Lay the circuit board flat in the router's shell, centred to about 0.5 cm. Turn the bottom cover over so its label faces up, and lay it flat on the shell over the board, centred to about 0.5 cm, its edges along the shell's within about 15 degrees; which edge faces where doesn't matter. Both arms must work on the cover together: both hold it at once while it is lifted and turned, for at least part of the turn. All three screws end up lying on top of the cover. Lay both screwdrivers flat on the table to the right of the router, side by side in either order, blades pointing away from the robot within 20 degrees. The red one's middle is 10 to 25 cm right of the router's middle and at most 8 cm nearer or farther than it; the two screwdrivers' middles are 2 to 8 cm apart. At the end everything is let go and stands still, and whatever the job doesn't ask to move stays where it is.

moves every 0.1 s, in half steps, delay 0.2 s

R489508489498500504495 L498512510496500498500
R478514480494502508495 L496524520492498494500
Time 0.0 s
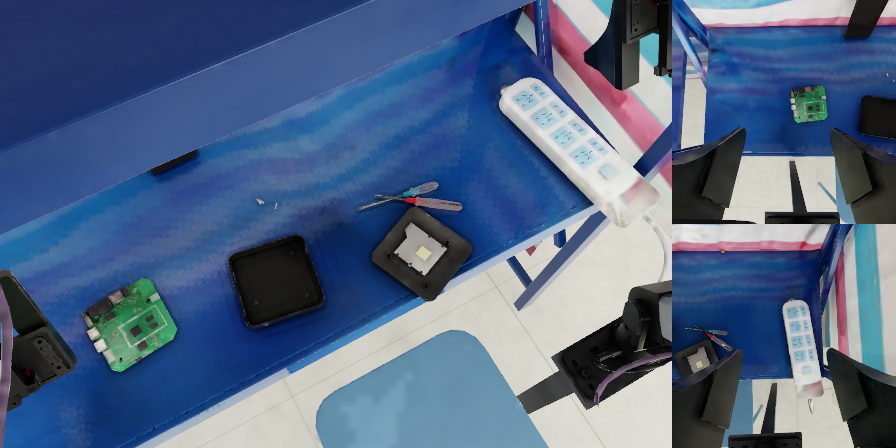C566 R577635362461555574588498547087 L419637278462556573589501546087

R461526462491502516491 L490546539487496490493
R452528450489506521494 L489560552481496488493
R450526447490508524500 L486560555481494488495
R449524451492512525495 L483560558482492491495
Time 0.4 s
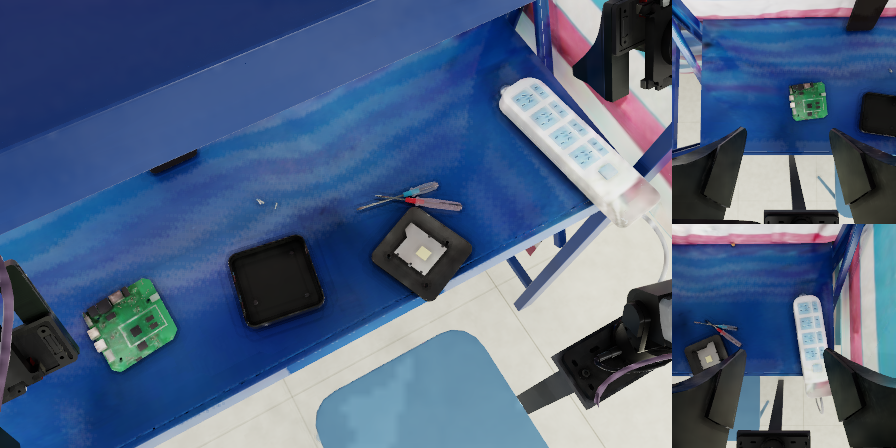C566 R571640357457557570587505550077 L419643282465564569589500545081

R449524455491514527495 L482554560484490491500
R448526459490516528500 L482552564484490491500
R466512477495518524500 L482530549492490494500
R463510478496518526494 L480522553493490495500
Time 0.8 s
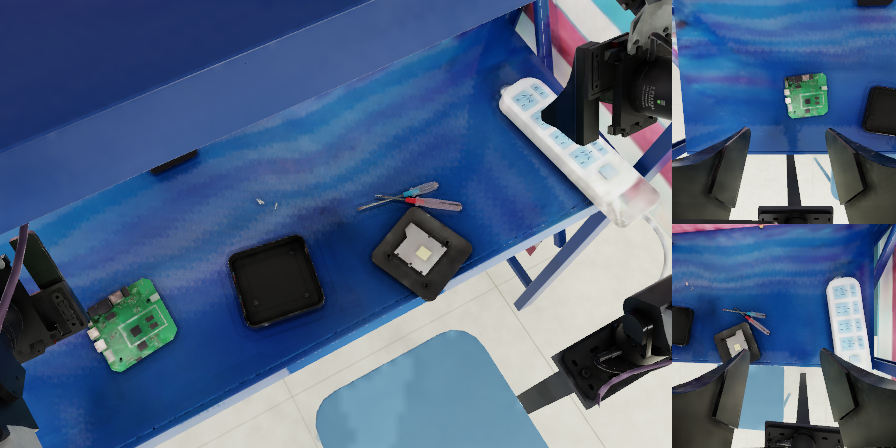C566 R562647346451559564585518549073 L418656290471576558589499546077

R458510476495518528494 L480518559494490498500
R444520462492516529500 L481530572490492494500
R460508477496516524500 L486526555492494494500
R461508480496518526495 L485530552490492494493
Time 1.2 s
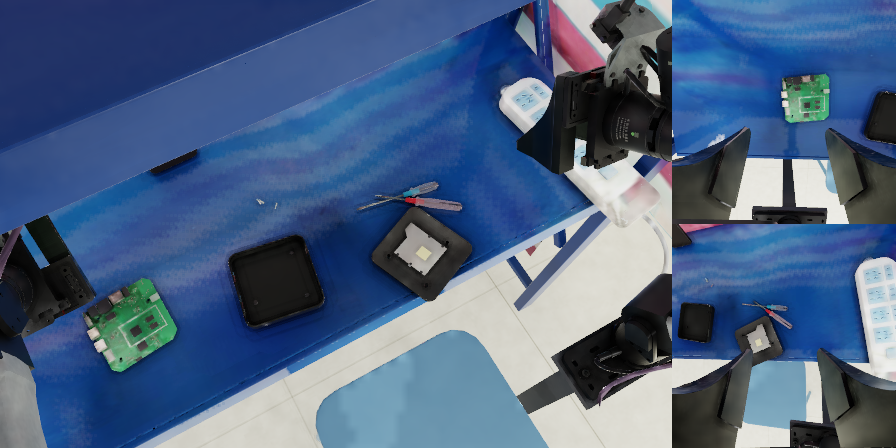C566 R555652338447559561584528546067 L416664298473582550587499549077

R459510479494520530495 L487532553490492494493
R447518465491518531500 L486542566484492491495
R459508479495518528500 L494538545486494492500
R457504482494520530494 L497542540483494489495
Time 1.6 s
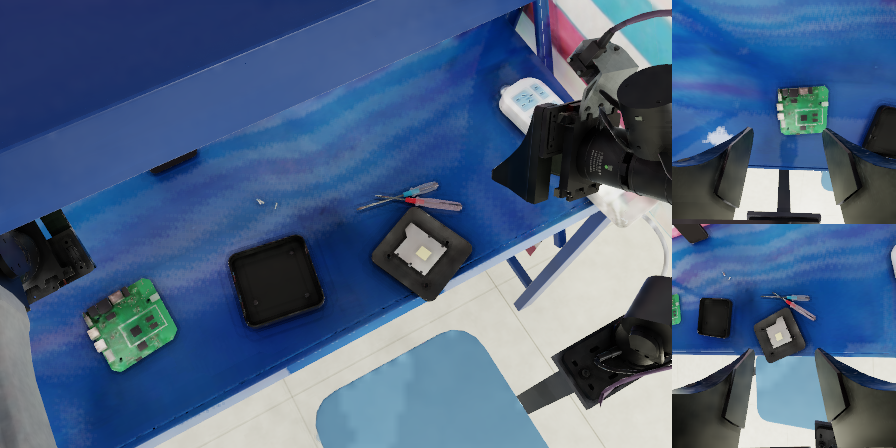C566 R548658331443558558582537543063 L413671307475586544586499551071

R453506478493520532494 L497542540481492488495
R443514466491518533500 L493552553477492486500
R455506477494518530500 L503548536479494489500
R455504484493520532495 L507552525477494486500
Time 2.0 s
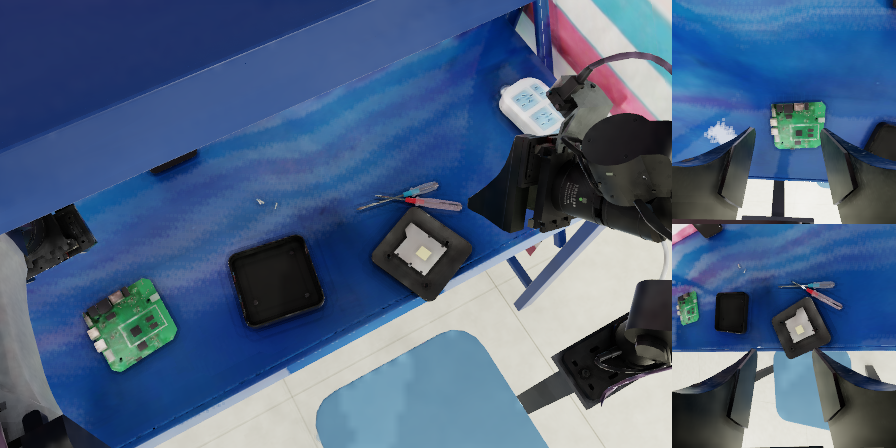C566 R540662323439556556579547539057 L410678316479590537585499553067

R450506479491520533495 L507548525476494486500
R438518466488518534500 L499552539476494486500
R451510478491516527500 L505548524477494488500
R450510479490518528494 L515548500477496488500
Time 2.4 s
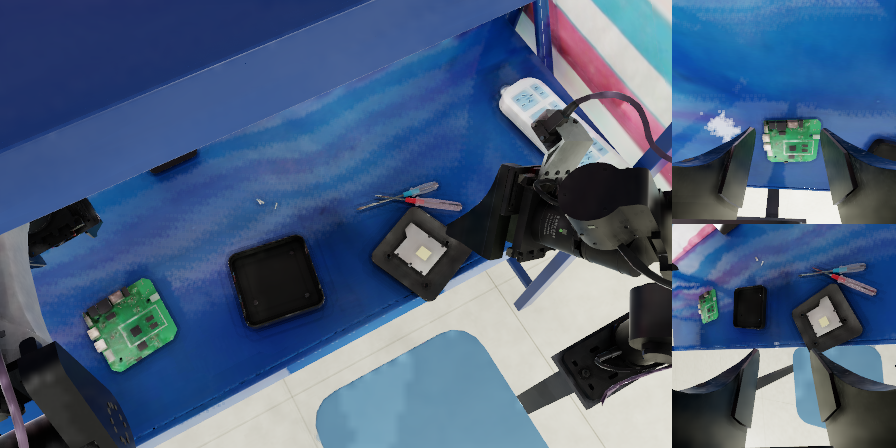C566 R534667317435553555575557534052 L408686324483594530584498554067

R445506475490518535494 L521540485479496489500
R439514464489516537500 L517538490480496490500
R450506475491516531500 L514532493483496493500
R453500483490518530500 L518534483483498493500
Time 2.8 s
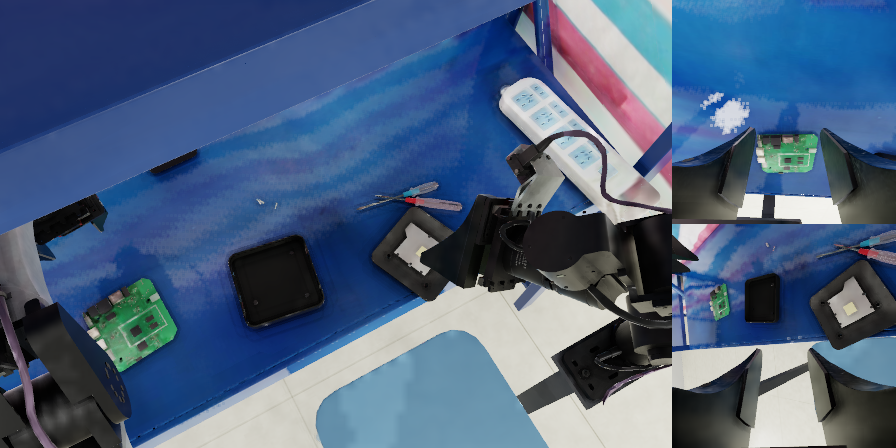C566 R526672310432550553570565529047 L409693326486596523583499555067

R458496487490516530500 L521528476485498494500
R461496484492514529500 L520528472487498495500
R467500486493512523500 L522532468487498495500
R470496488495512522500 L520524472489498495500
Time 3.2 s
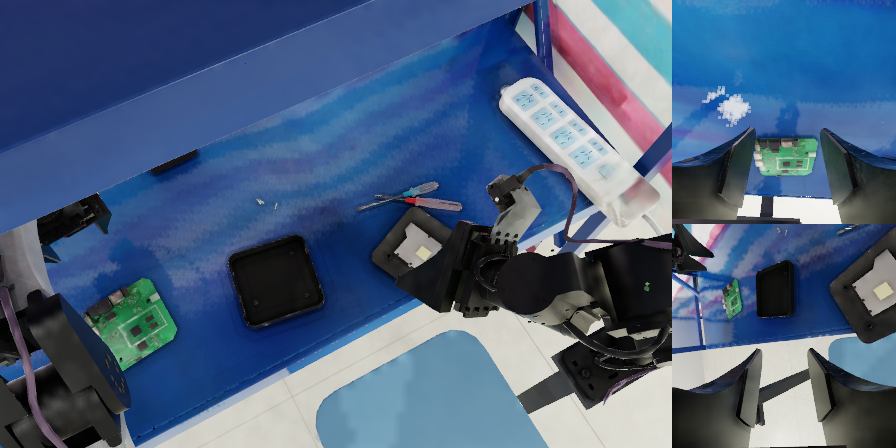C566 R520676305430548553566572523047 L410697325488597520583499556067

R479492498497512518500 L514506486
R485492500498510516500 L510500491
R490494504499510513500 L512502487
R491498501498508510500 L513504484496500498500
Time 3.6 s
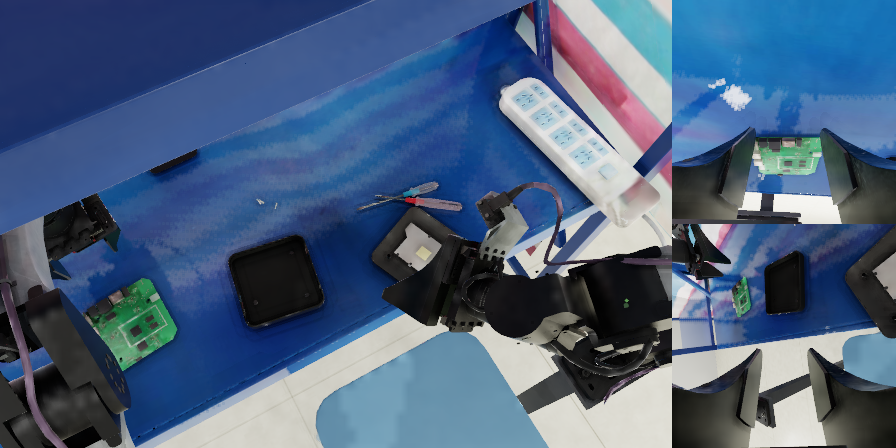C566 R517677302428545553562576520047 L411701322490598516583500556067

R492500499499508508500 L513496484
R493500501499506508500 L510488491
R497498503501506507500 L511488489
R498498506501506507500 L510484491
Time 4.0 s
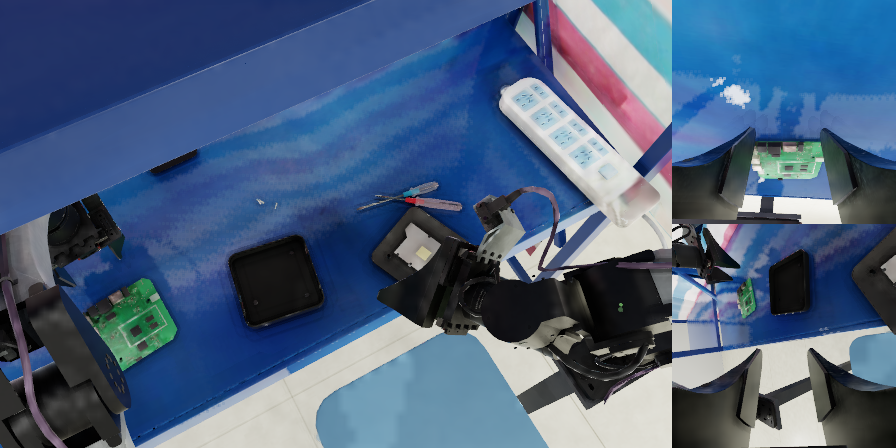C566 R515677302427544553560578518047 L412705320491599513583500556067

R500498506502506505500 L509478493
R500498506502506505500 L509474495
R500498506500506504500 L508472497
R500498504501506503500 L508474497
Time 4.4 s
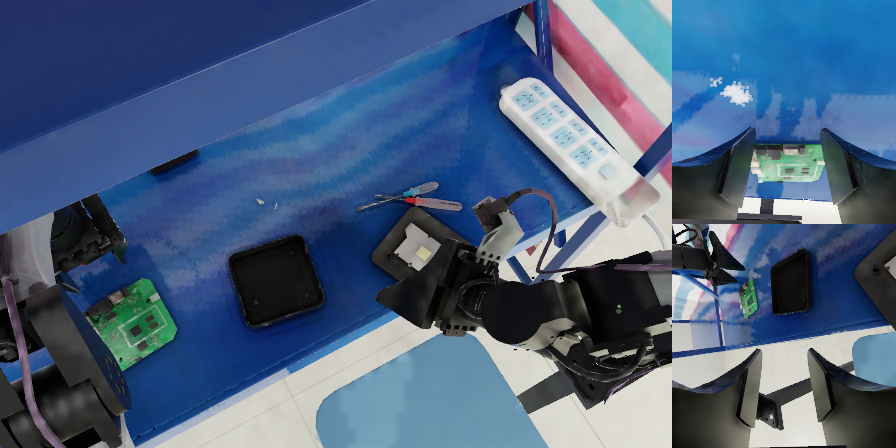C566 R515677302427543553559579518047 L412706319491599513583500556067

L509476495
L509478495
L507486494
L504498495
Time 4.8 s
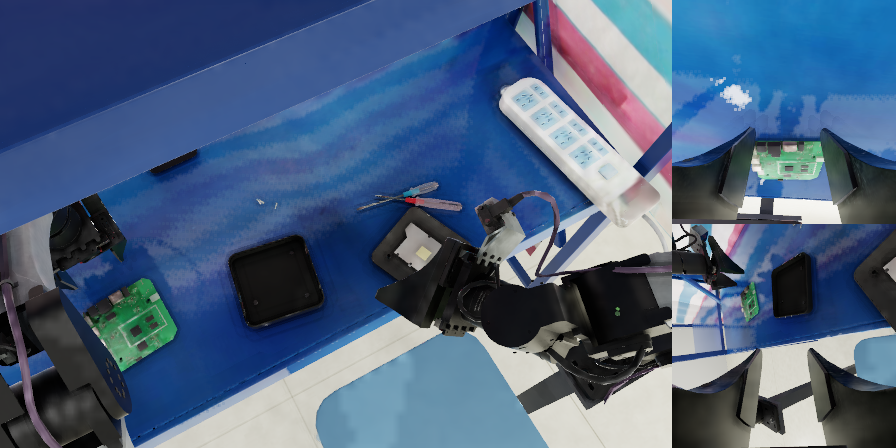C566 R515677302428542555559579517047 L413703320490598515583500556067

L502504494
L503506493
L503506493
L502506494
L502504494
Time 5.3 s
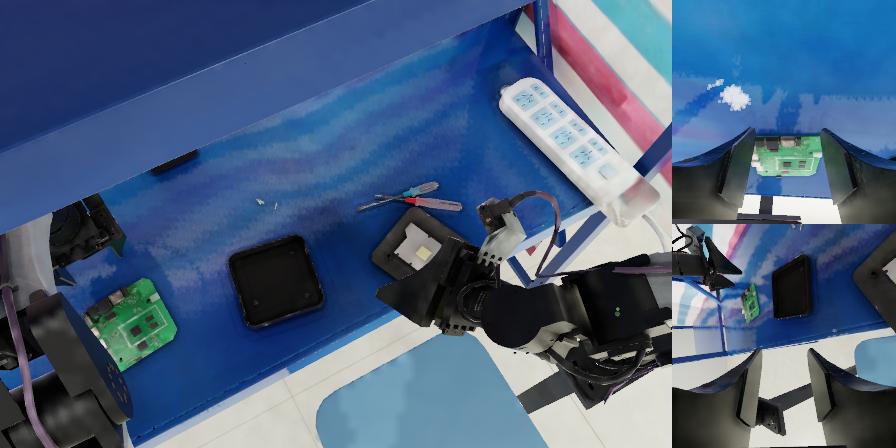C566 R515677302428542556559579517047 L413702320490598516583499556067

L502504496
hold
hold
hold
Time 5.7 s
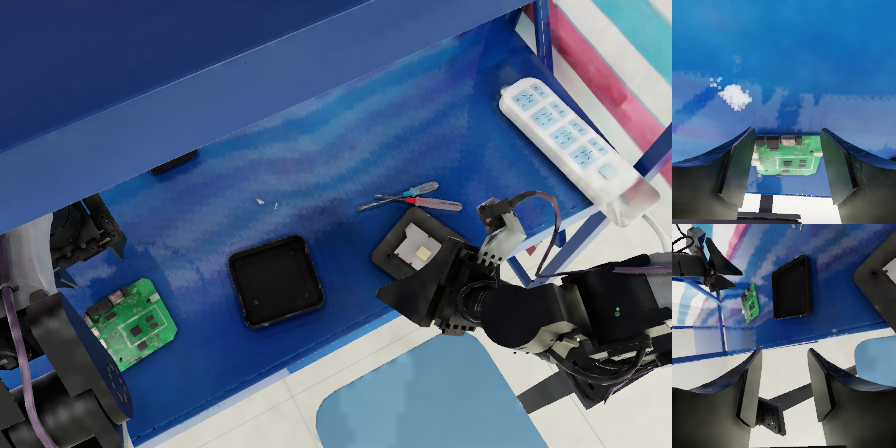C566 R515677302428542556559579517047 L413702319490598515583500556067

R489506489498500504500 L502506496
R479512476495500507500 L504510495
R463522459492502514500 L508514492
R452522450490504520500 L507514494
R445518449487506525500 L504510500
R441512450486508529500 L499502508507500505500
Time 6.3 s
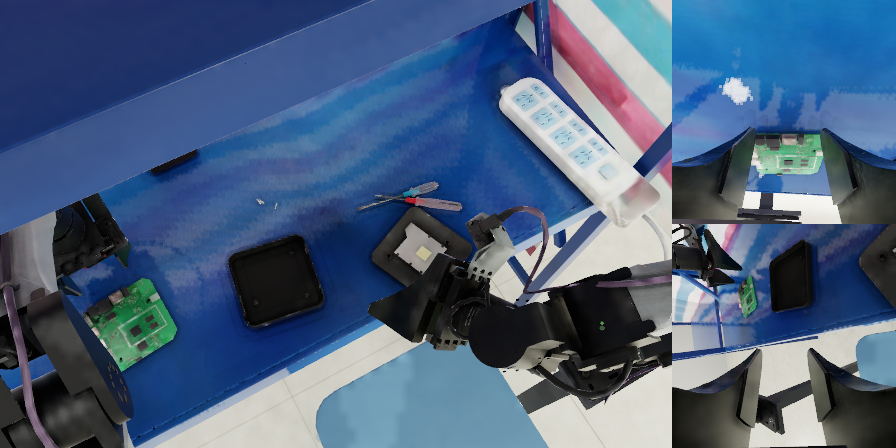C566 R511683296427542553558579517047 L415706316493599510583501556067

R437504448484510534500 L494496515510500506500
R430500443483510536500 L493494517512500507500
R441482459484508533500 L494494515513500505500
R439478460484508534500 L494492515511500505500
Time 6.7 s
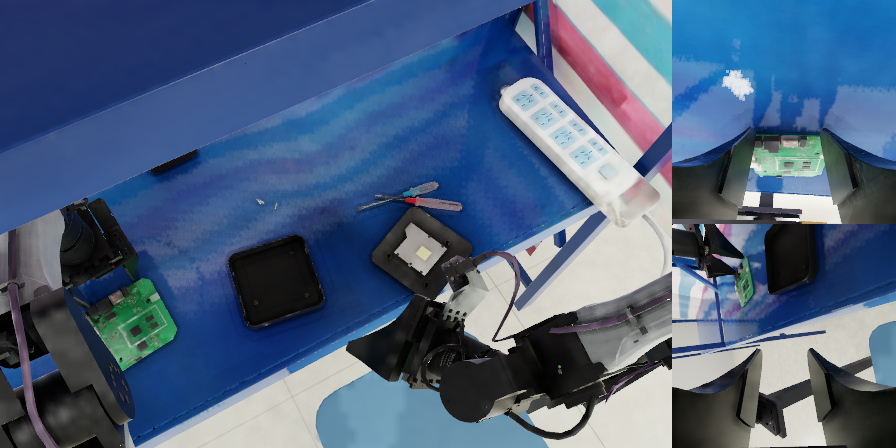C566 R505692287425540552554583513047 L416709314493599509583501556067

R438482455484510534500 L494494515511500505500
R431500441483508532500 L495496511511500505500
R447498454485506526500 L495496511509500504500
R448494459485508526500 L496498509509500504500
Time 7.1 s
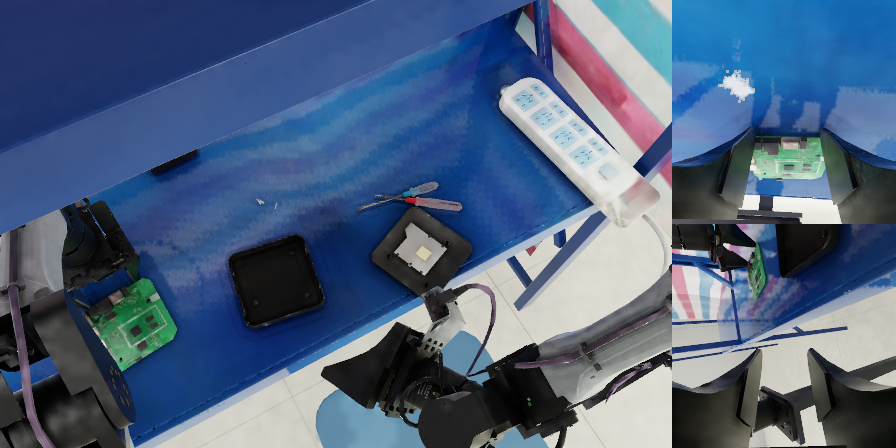C566 R496694279422535552544589507047 L417709314492599510583501556067

R444496457484508528500 L498500506507500503500
R435508443484508528500 L501502503507500503500
R453506457488506523500 L501502503506500502500
R453508461488506523500 L502502494504498502500
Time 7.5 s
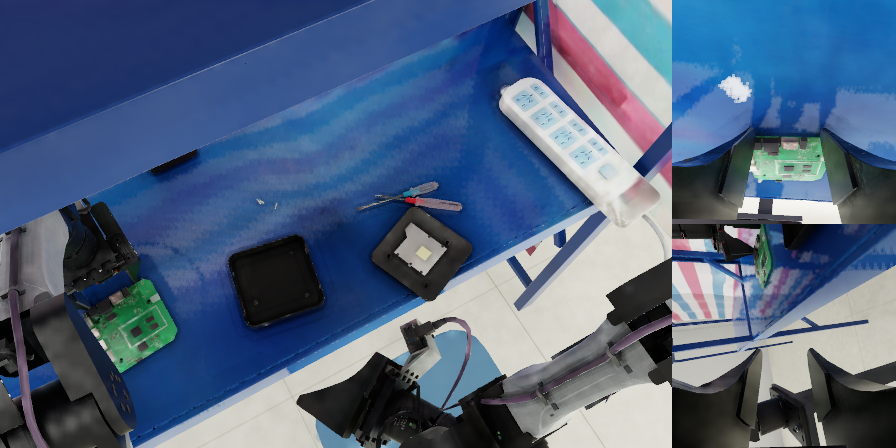C566 R489698271420530551536593501047 L417709314491599512583501556067

R449510462487506525500 L505502487504494502500
R442518457486506523500 L508502482504492502500
R441530460487504521500 L510502472502488501500
R441536471488504519500 L507502466504484502500
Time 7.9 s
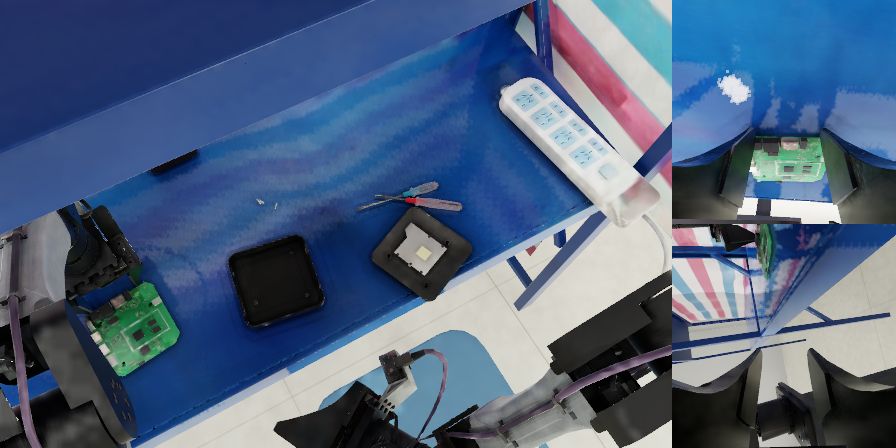C566 R481703264418526551528596496047 L418709311491599512582500558067

R439530490491504516500 L510502461504480502500
R442524509494504510500 L509502458504476502500
R447510519494502508500 L508502460503476503500
R447504530497502507500 L507502462505474504500
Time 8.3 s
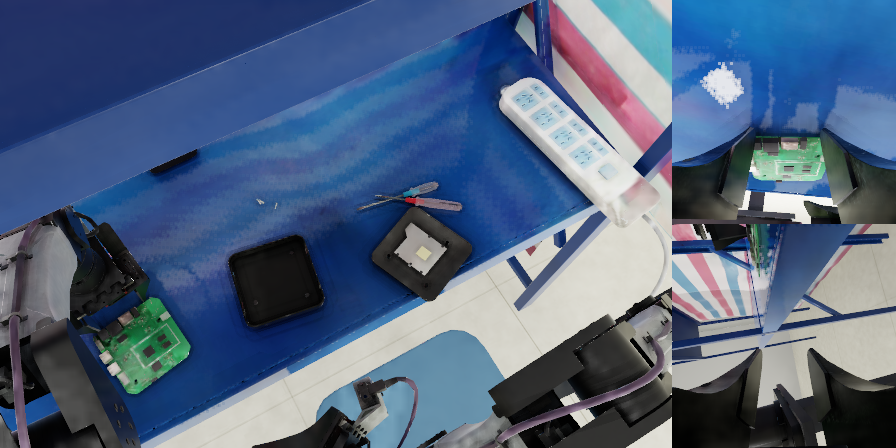C566 R474710259417523551522597492047 L422709304490599511577500564067

R459506522 L510502461505474504500
R470510509 L510500461505474504500
R481508499501494498500 L510500461504474502500
R486506497501494498500 L511502463504474502500
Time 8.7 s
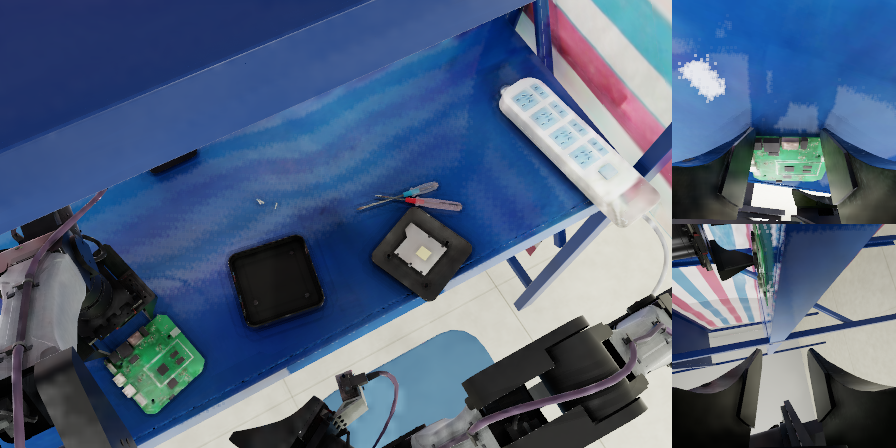C566 R468710264418521553518598489047 L426709296488599510569501572067

R487506499 L512500466506474502500
R487506499 L514500465505474504500
R489506500 L507500479505480504500
R490506502 L506500485505484504500
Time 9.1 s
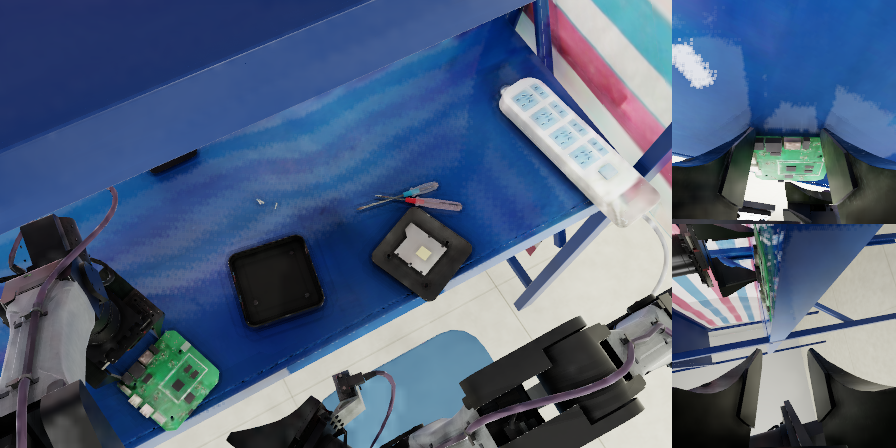C566 R467710263417521552518598489047 L430709289488599508561501579067

R495506502 L506500490505488504500
R496504500 L510500487505490504500
L511500489504492502500
L509500493504496502500
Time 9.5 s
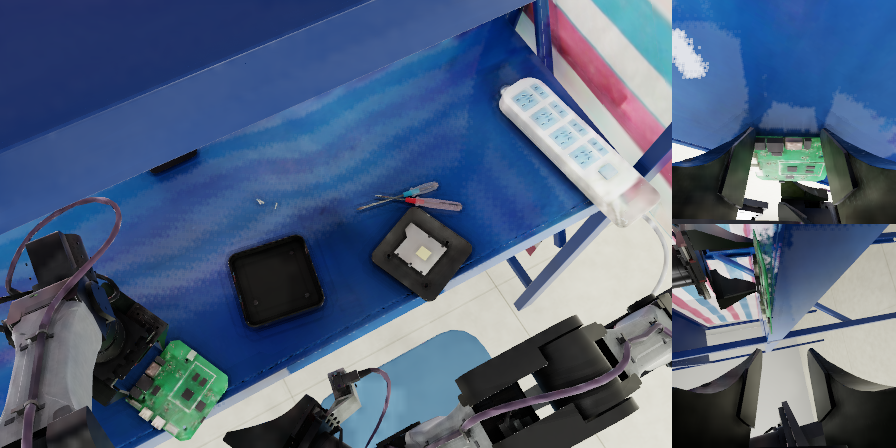C566 R466711264417521551519598490047 L432709285486599508555501584067

L509500495
L508500497
L508500497
L507500499
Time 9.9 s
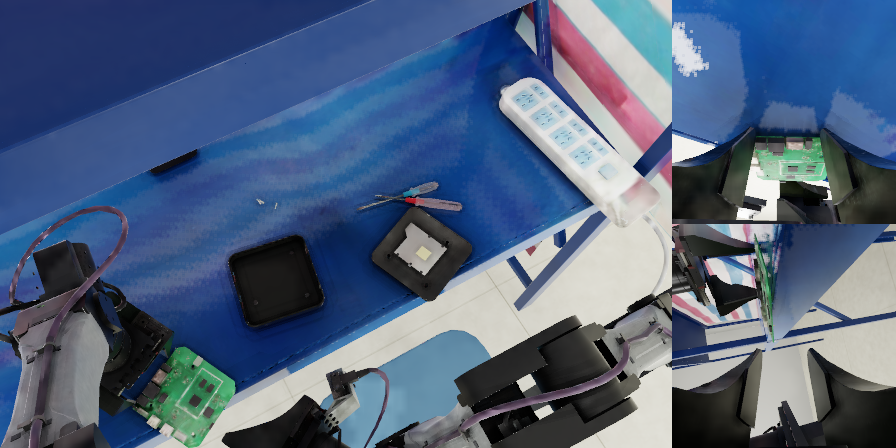C566 R466711263416521551519598490047 L434709283486599507554501584067

L504500500
L501500503
L498500506
L497500507
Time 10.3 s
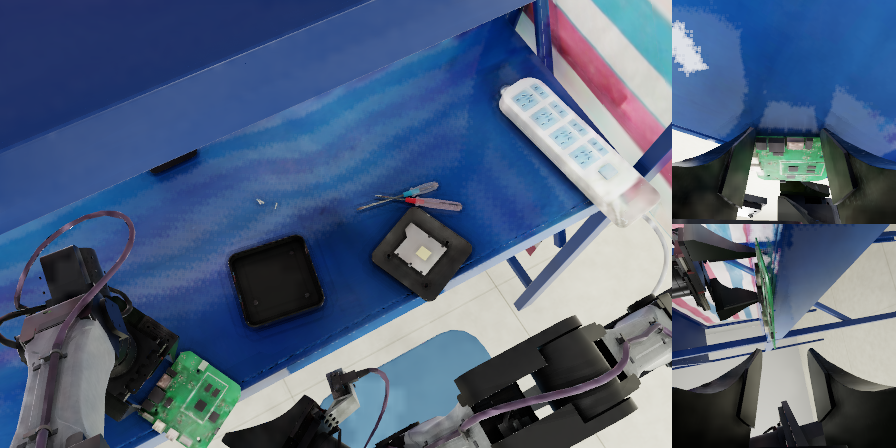C566 R466711263416521551519598490047 L435709281486599507553501584067

L497500507
L497500507
L497500507
L497500507
L498500506
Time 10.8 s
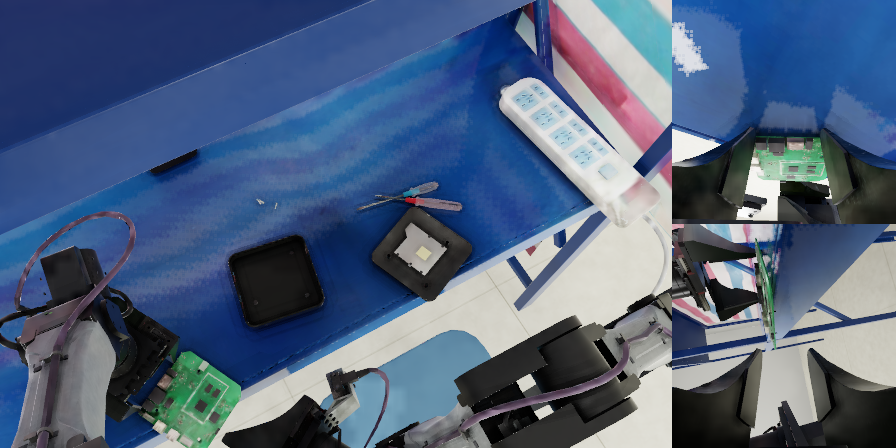C566 R466711263416521551519598490047 L435709281486599507553501585067

L498500504
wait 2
R497498503
R491496507
R481492516 L499498502
R471492523 L499496502
R464494524502500496500 L495476502
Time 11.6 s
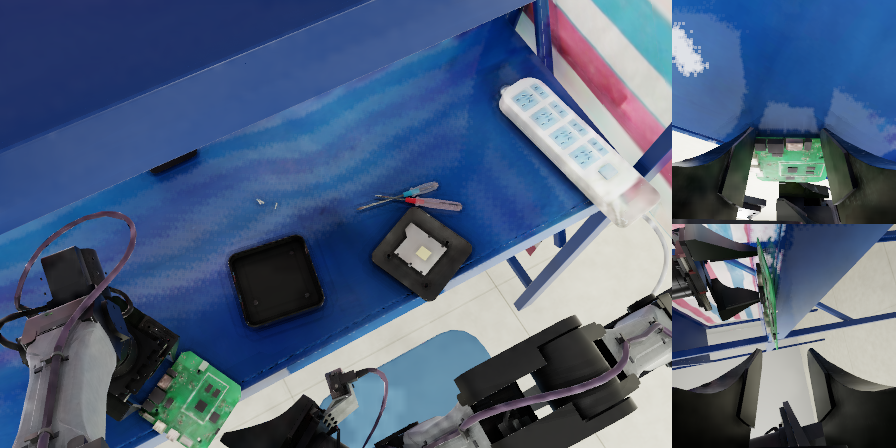C566 R465710264417521551518598489047 L435709282486599508553501585066

R463500522502498494500 L492456503
R472508515504496491500 L487428510508500497489
R482518508505496489500 L485402511513500495489
R493522501505496489500 L490418504512502492493
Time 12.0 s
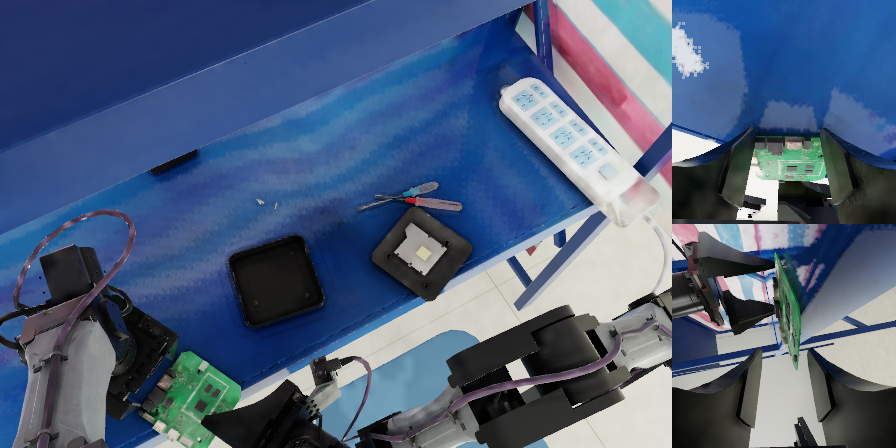C566 R458706269417519553514598487047 L434706283485598510553500585063

R499522497505496489484 L496418494515504485492
R501518498505496489484 L503418488518506477493
R501516498504496491490 L506426492518508477495
R501512498504496491483 L507412499524510478495
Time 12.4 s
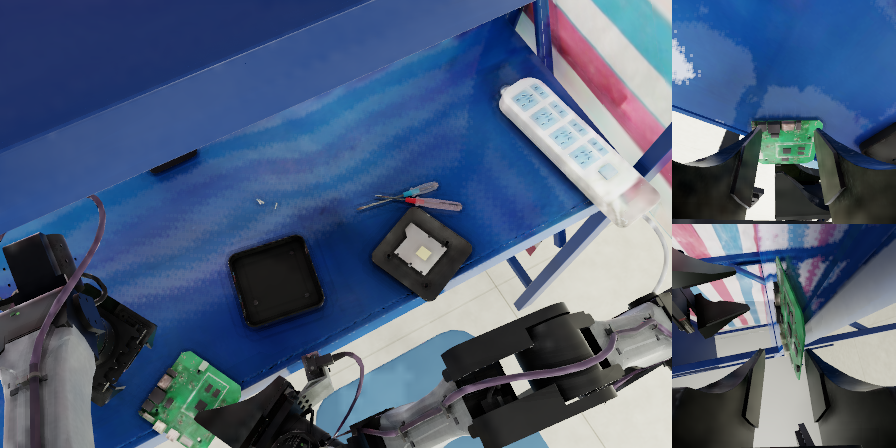C566 R457707269417519553515598488031 L432695284486597517551492585050

R501508498503496493483 L511406500530512475495
R501508498503496493490 L511422500524510478500
R501502498502498494485 L514426502526512478500
R501498498502498496485 L521434502527514477500
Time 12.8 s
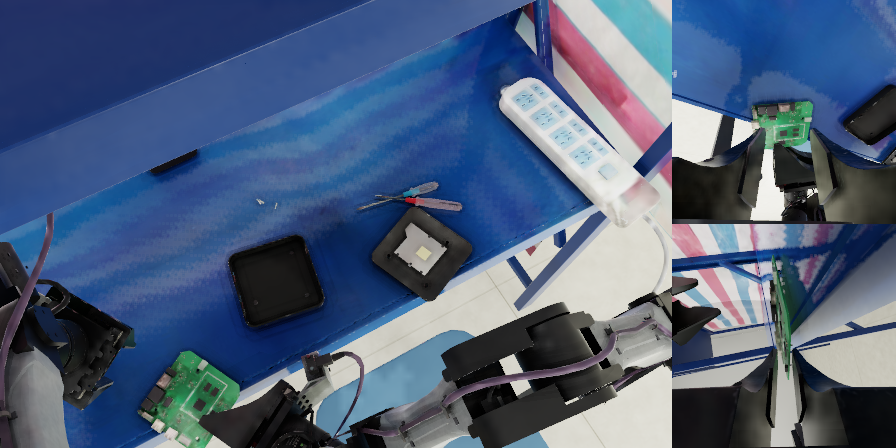C566 R457708269417521552517598489015 L430683283492595529550478584046

R500496500502498496491 L523446503527512477500
R504498502502498494491 L524452505530510480500
R504486500502498494491 L528460510530512480500
R504474500502498494491 L530468506530512480500
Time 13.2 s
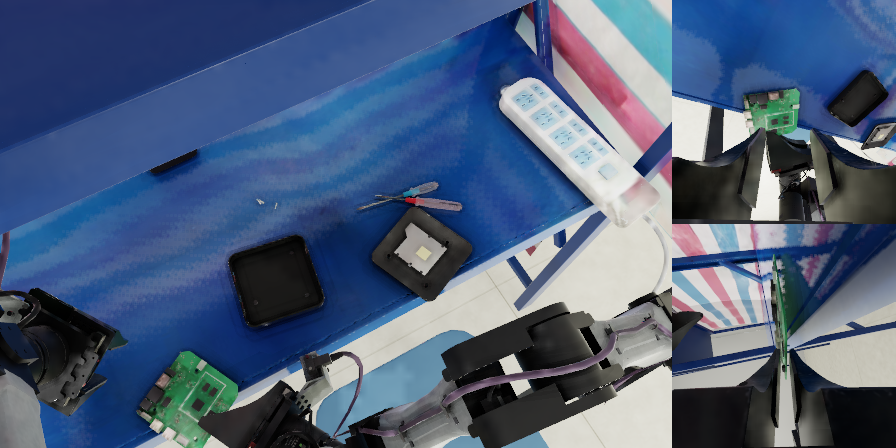C566 R457707269417520552517598489009 L431678283499592539549467580046

R504444502502498494491 L532480502525510480500
R504416502502498494492 L529484503523510481500
R504412500502498494492 L522484509523510486500
R511406509502492496493 L517480511525508487500
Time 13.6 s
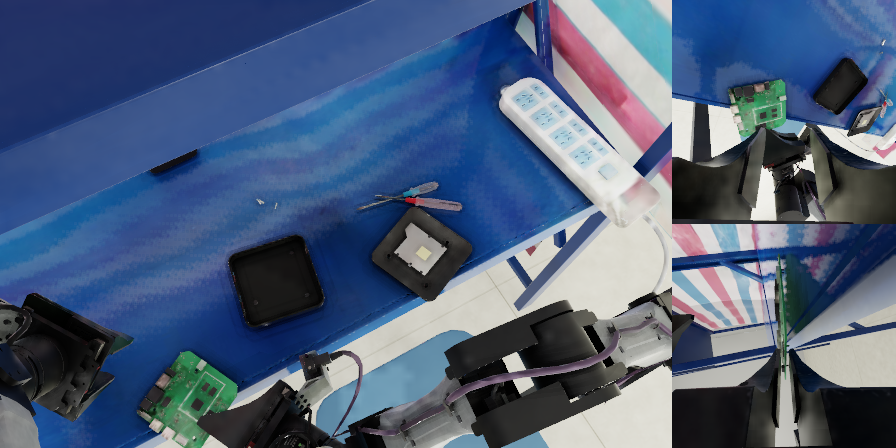C566 R457704269417521552518598489008 L435675282507588546548456576046

R518400520502488496493 L517480511528508485500
R519418521502488496493 L513480510526508489500
R532434539500480496493 L514478512526508489500
R543456548499468493493 L516478513528510490500
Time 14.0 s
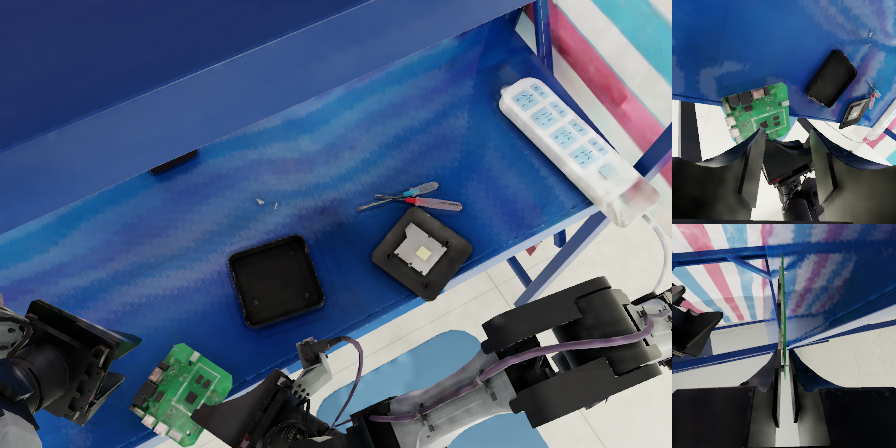C566 R457692271416522550520598490008 L437675282511585552545449573046

R543472542500468494493 L514478512525508491500
R540460545498462499493 L513478510526508489500
R539448536496456505493 L514478512528508490500
R539444525495456507493 L513478512526508489500
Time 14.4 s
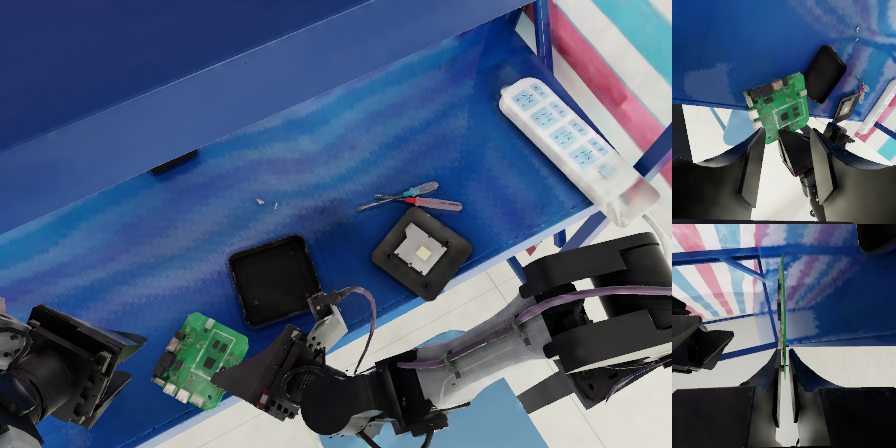C566 R463692283414530542530595493008 L439674282514581558544443569046

R537436530494454508493 L514478512526508489500
R539436531496450509493 L513476512525508491500
R538444522496452509493 L511478511525508491500
R544448525497450507493 L509476510522508494500
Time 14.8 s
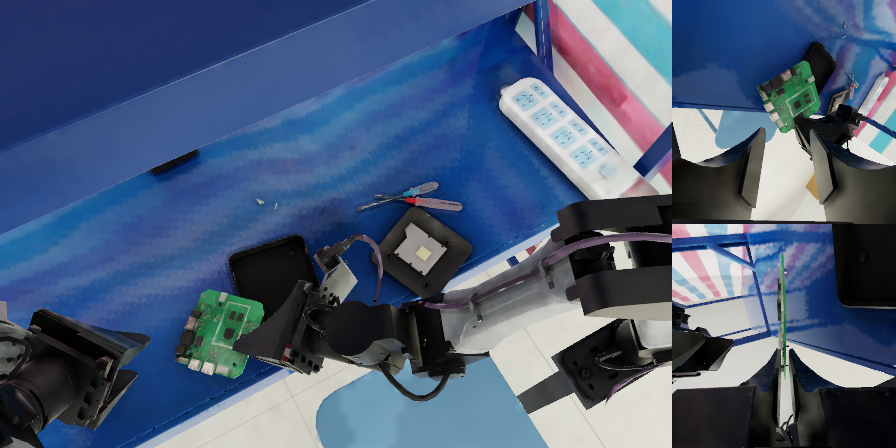C566 R470691293410535525535593495008 L440674282517576562542437565046

R549452522498446506493 L506478511519508495500
R549456512498448506493 L505480509517508496500
R554462520499448502493 L505482509517506496500
R560468516498444499493 L504482506515506495500
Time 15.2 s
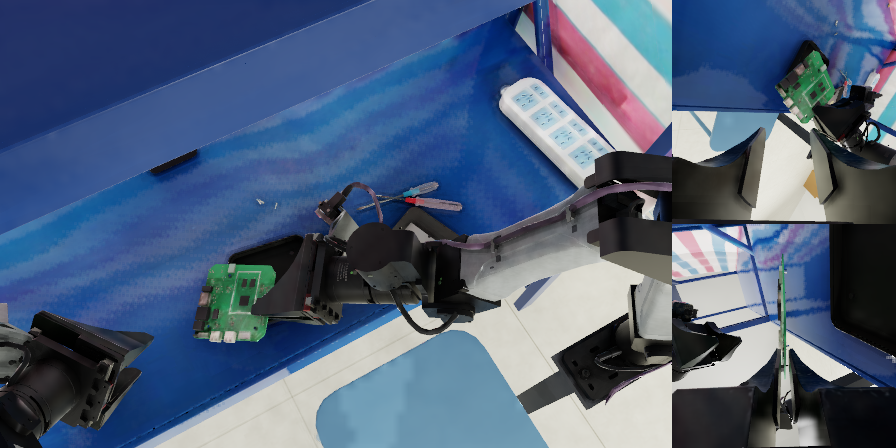C566 R475688305407536509536593498008 L441673283519573565541434563046

R557470508498448499493 L504484506512506496500
R554464520499446502493 L504488506510506498500
R548456520500444504493 L502492505504504500500
R534450507501450509493 L501496503
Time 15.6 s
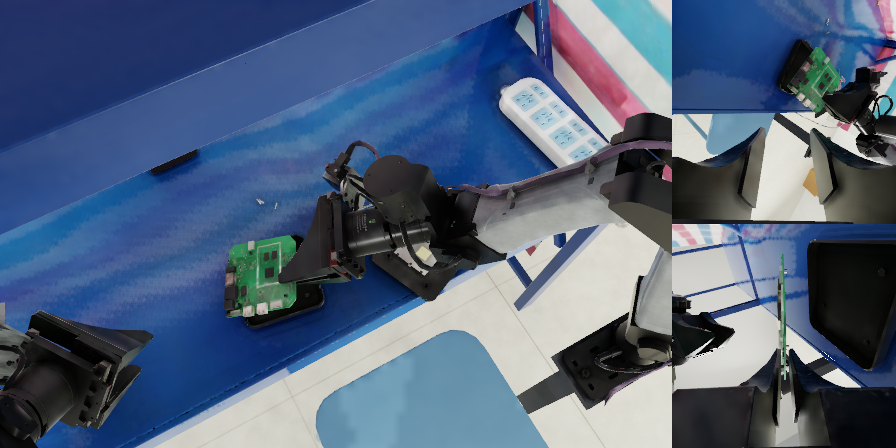C566 R483690313409542492542591502008 L442672283522570568541430558046

R526476500500460506493
R519508486499464502493
R506528481497470501493
R501532483497478501493
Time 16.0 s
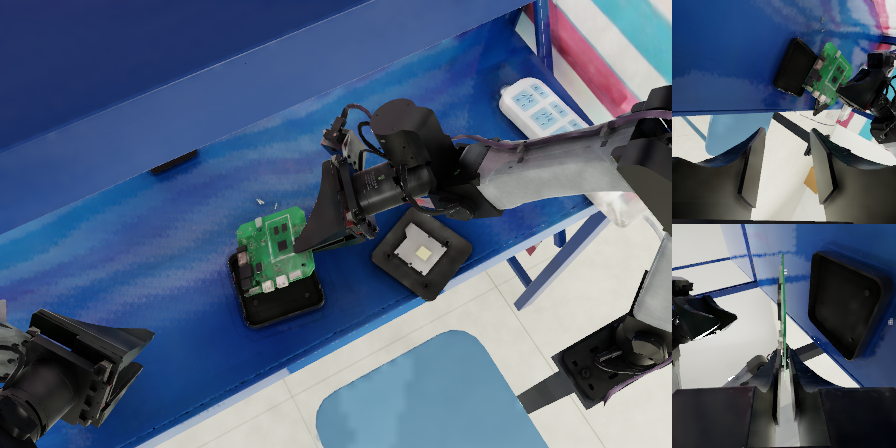C566 R486686319411539478538592509008 L442671283522569569541429557046

R496522488498486504493
R493504491499490508493
R490488492502492512493
R488482493504492512493
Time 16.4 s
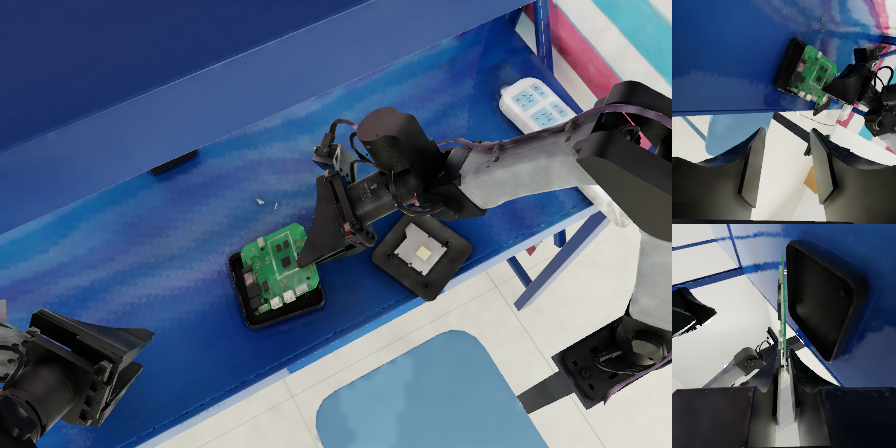C566 R486695318414543472542590509008 L442671283522569569541429557046

R487482495504492512493
R485488494502492512493
R486492492502492512493
R489490491502492512493
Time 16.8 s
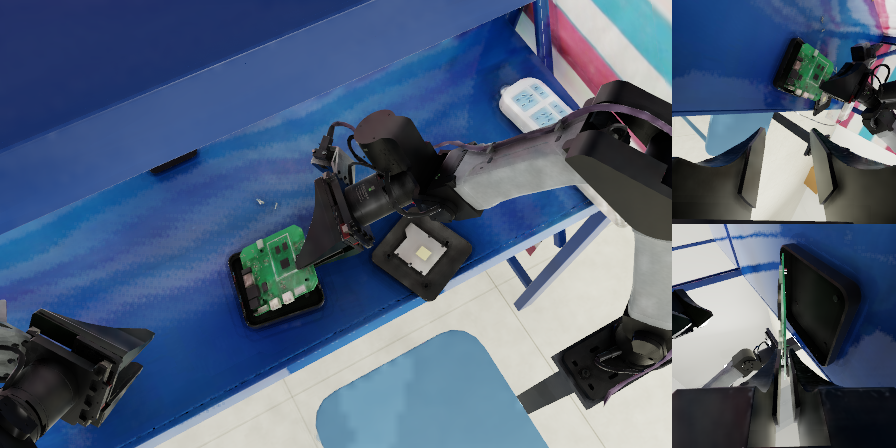C566 R485696319414543472542590509008 L442671283522569569541429557046

R489484491502492512493
R490484492501492509493
R493482491501492509493
R496482490501494509493
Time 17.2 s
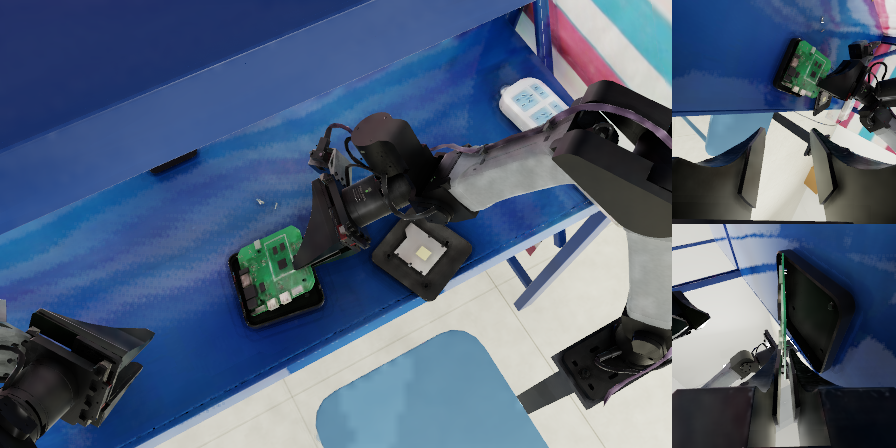C566 R484697319414542472541591509008 L442671283522569569542429557046

R496482490501492509493
R496482490501492509493
R498484490501494509493
R499486493501496507493
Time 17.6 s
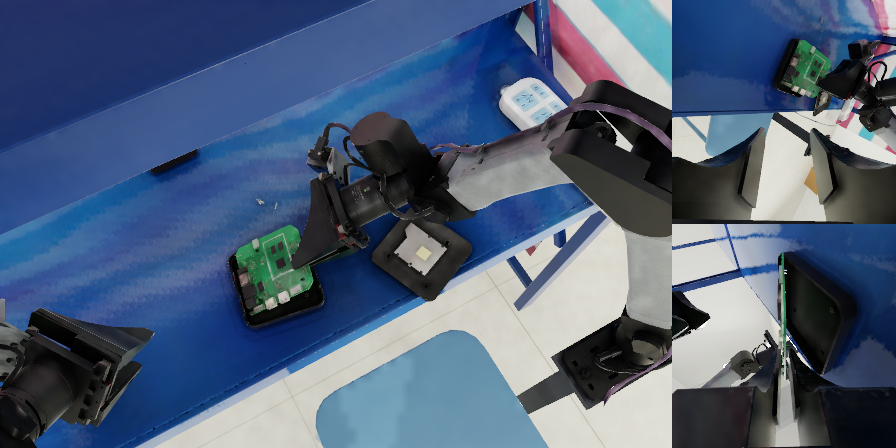C566 R484697319413541471540591510008 L442671284522569569542429557046

R498490495
R500496496
R502498496
hold
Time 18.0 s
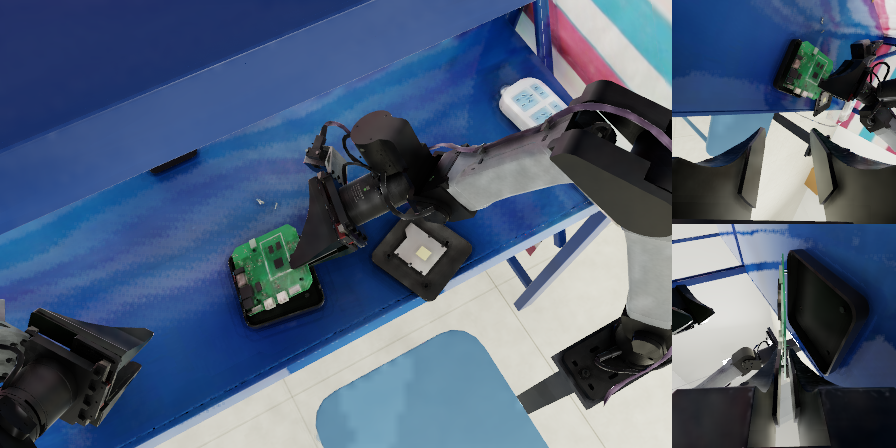C566 R483695319413538470537592511008 L441671283522569569542429557046

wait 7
R500506500
R498510499498498499493
R498516499
R496522498
R496524500
R498528499
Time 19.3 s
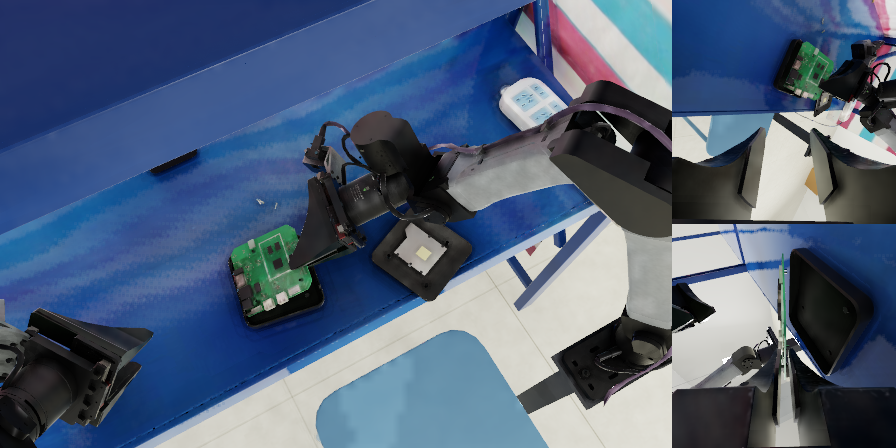C566 R483695319412537470536593511008 L441671283522569569542430557046

R498528499
R498524499
R500526500
R501526498
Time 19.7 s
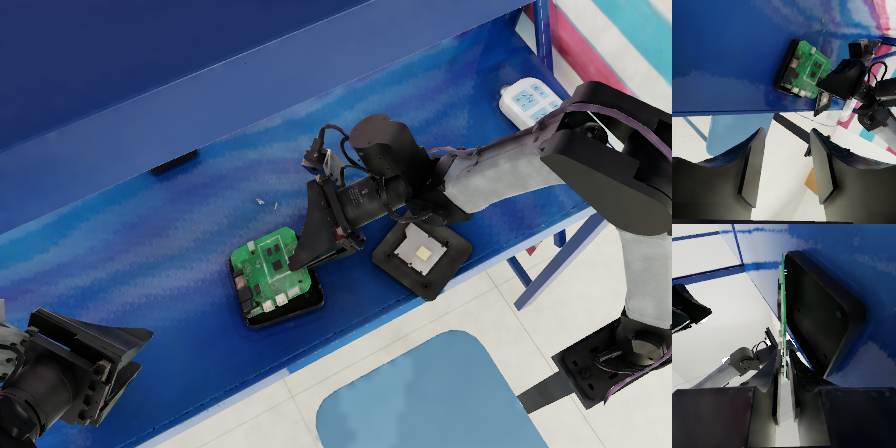C566 R483698319412538469536593511008 L441671283522569569542430557046

R501524498
R501522498
R501520498
R503518499
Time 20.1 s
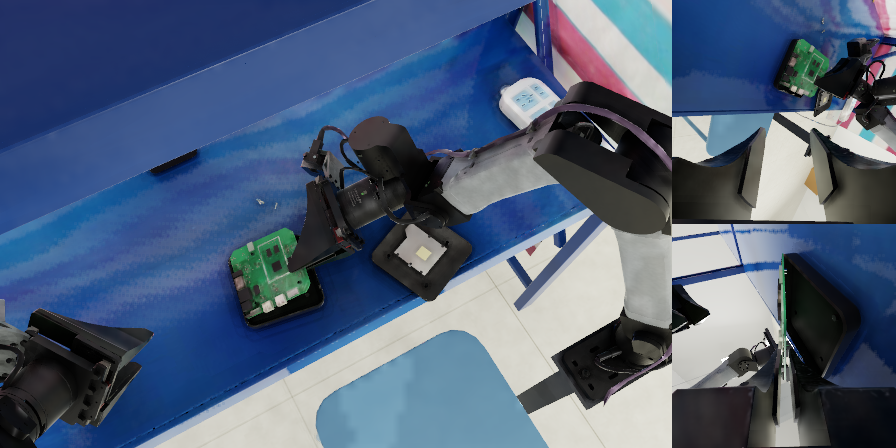C566 R483699319412537470535593512008 L442671283522569569542430557046

R503518497
R503518497
R503516499
R503514499
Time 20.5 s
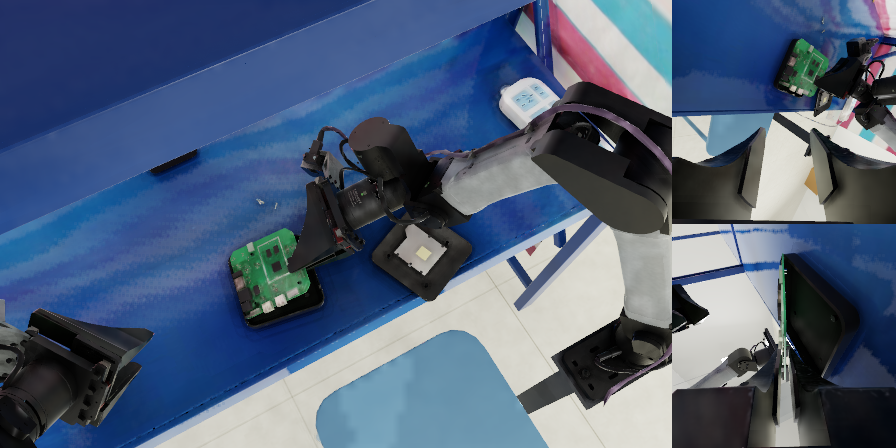C566 R482699319412537469535593512008 L442671283522569569542430557046

R503514499498500495493
R504512500499500493493
R504512500499500493493
R504512500499500493493
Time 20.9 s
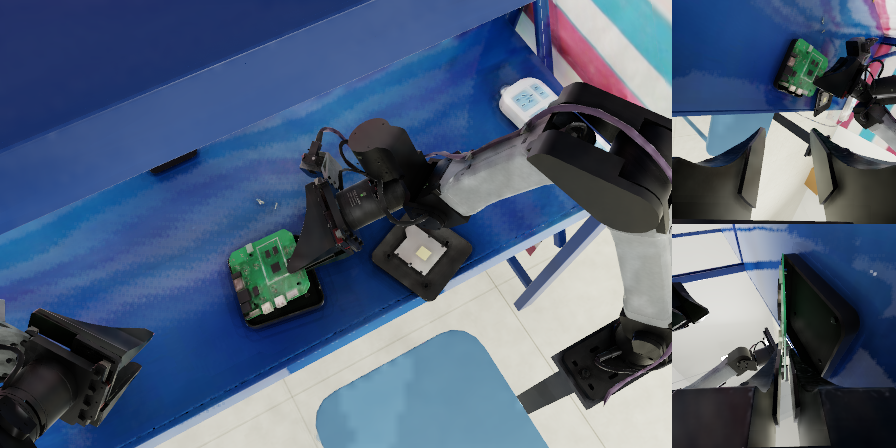C566 R482699319412536469534593512008 L442671283522569569542430557046

R504512500499500493493
R504512500497500492493
R503510499496502494493
R503508499496502494493
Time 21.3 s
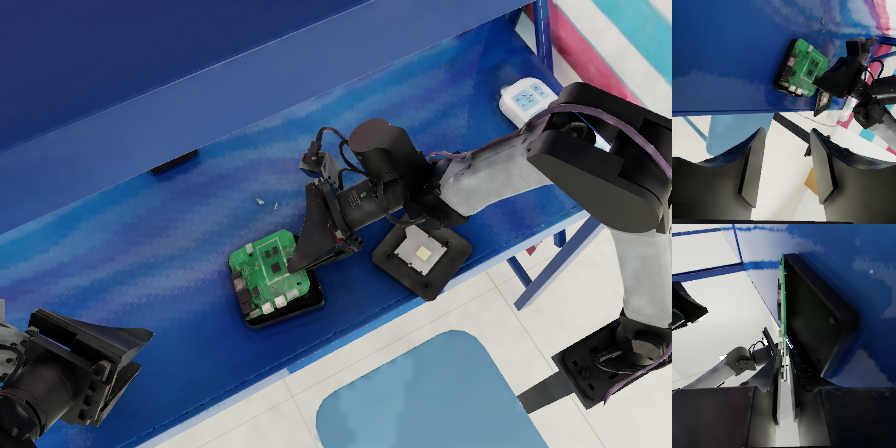C566 R482699319412536469533593513008 L442671283522569569542430557046

R503508499
R503508499
R502508501
R503508499
R503508499
R503508499
R503508499
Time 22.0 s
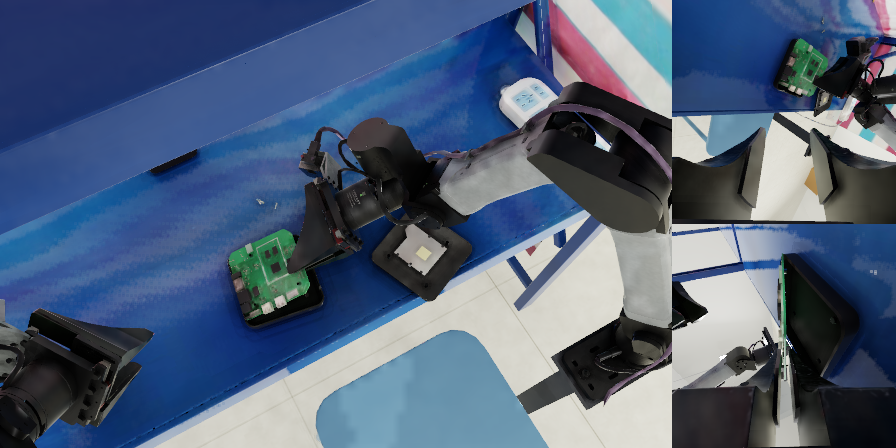C566 R482699318412536468534593512008 L442671283522569569542430557046

R503508499
R503508499
R503506499
R503506499
R503502499
R503500499
R505498498
R509496495
R511500494
R511502494
R511504494
R511506494
R511506494
R511506494
R511506494
R511506494
R511506494
R511506494
R511506494
R511506494
R508494497
R506484496
R506470496
R506458496
R509462493
